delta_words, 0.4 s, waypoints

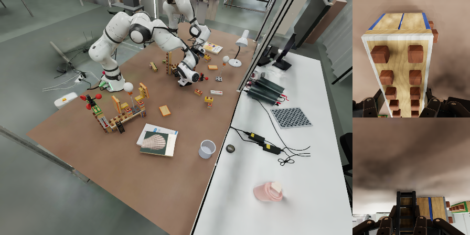R 65 824 1143, -34 50 79, -92 0 -40, 32. L 139 787 1239, -45 87 -21, 41 0 -91, 64. Camera 860, 5 80 60, 100 -6 0

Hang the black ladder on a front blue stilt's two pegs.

R left 7 down 1 away 20 tipaway 0 close 32 L right 3 near 12 tipaway 0 close 40
